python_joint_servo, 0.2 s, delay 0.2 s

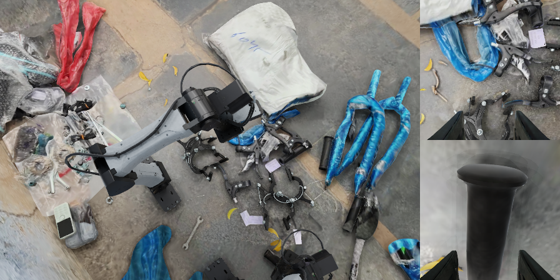R joints -12 75 37 -52 0 57, 177 -250 38, 0 0 -100, -94 -35 0, 47. L joints -7 76 87 -77 2 6, 278 173 267, 39 -9 -91, -22 -98 0, 41. Camera 67 -7 1068, 16 22 -96, 81 -59 0
right.servo_j([-0.214, 1.305, 0.646, -0.911, -0.003, 0.995])
right.gripper.move(0.047)
left.servo_j([-0.115, 1.321, 1.516, -1.351, 0.043, 0.100])
left.gripper.move(0.041)

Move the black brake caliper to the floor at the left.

right.servo_j([-0.189, 1.218, 0.759, -1.066, 0.025, 0.778])
right.gripper.move(0.048)
left.servo_j([-0.329, 1.344, 1.392, -1.183, 0.000, 0.017])
left.gripper.move(0.040)
